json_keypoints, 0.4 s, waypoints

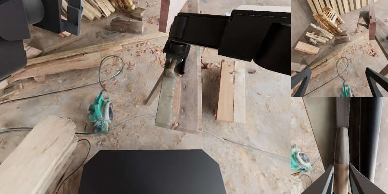R 665 -110 21, 13 -5 -99, -35 -94 0, 26. L 534 213 340, 95 -4 -32, -14 -94 -30, 99. Base. Camera 216 27 472, 50 0 -87, -1 -100 0
{"right": {"points": [649.6, -104.1, 139.7, 673.4, -88.3, 20.8, 657.1, -131.5, 20.8]}, "left": {"points": [420.0, 217.3, 378.3, 525.1, 156.5, 321.7, 541.9, 269.0, 357.8]}, "base": [0.0, 0.0, 0.000]}

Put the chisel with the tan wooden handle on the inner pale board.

{"right": {"points": [647.5, -105.4, 179.0, 665.4, -101.0, 60.0, 658.3, -119.7, 60.0]}, "base": [-0.1, 0.0, 0.000]}
